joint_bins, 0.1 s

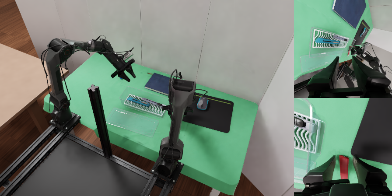R joints 17 107 -54 -4 38 -3, 301 -220 25, 3 1 -100, 39 -92 1, 48. L joints -14 99 -66 -51 56 -12, 322 77 181, 6 -68 -73, 42 -65 64, 35. Camera -523 -464 1054, 62 32 -72, 46 -89 0

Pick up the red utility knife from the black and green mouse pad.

128 128 128 128 128 128 123 128 128 128 128 128 128 90
